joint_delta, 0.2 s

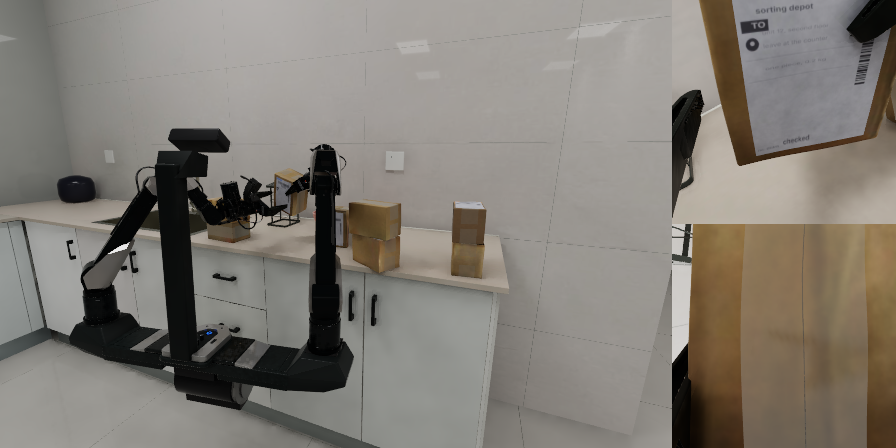R joints 15 120 -119 33 38 143, 466 -111 216, 47 76 -45, -88 42 -20, 79. L joints -43 124 -67 -66 5 24, 432 -45 181, 77 -62 14, -54 -76 -35, 106. Camera -737 -523 371, 95 20 -22, 21 -98 0

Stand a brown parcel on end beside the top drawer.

R500500500500500500483 L497521460519504498500
